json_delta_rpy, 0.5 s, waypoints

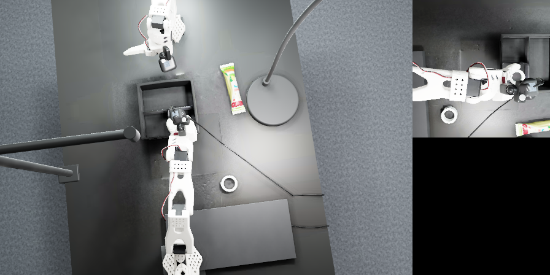R 30 -222 60, 7 41 -91, -99 -6 -10, 111. L -25 -44 85, -6 -73 -68, -99 -6 16, 39. Camera -82 179 1241, -1 -14 -99, -100 8 0

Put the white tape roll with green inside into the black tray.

{"left": {"position": {"x": -4.7, "y": -8.3, "z": -33.7}, "rotation": {"roll": 0.1, "pitch": 0.0, "yaw": -0.1}, "grip": 0.00}}
